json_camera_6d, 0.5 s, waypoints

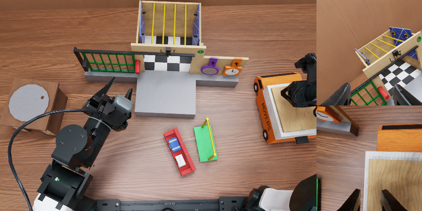R 370 -36 765, -26 -7 96, 96 -9 26, 22. L -90 -41 638, 40 -84 37, 81 52 29, 41. Camera 893, 0 -33 -94
{"right": {"position": [0.370, -0.036, 0.765], "rotation": [-0.067, -0.994, -0.088, 0.962, -0.087, 0.257], "gripper": 0.022}, "left": {"position": [-0.090, -0.041, 0.638], "rotation": [0.431, -0.183, -0.884, 0.808, 0.515, 0.287], "gripper": 0.041}}

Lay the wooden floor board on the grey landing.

{"right": {"position": [0.434, -0.027, 0.764], "rotation": [-0.109, -0.994, -0.019, 0.957, -0.110, 0.268], "gripper": 0.022}, "left": {"position": [-0.042, -0.028, 0.655], "rotation": [0.535, -0.013, -0.844, 0.638, 0.661, 0.394], "gripper": 0.041}}
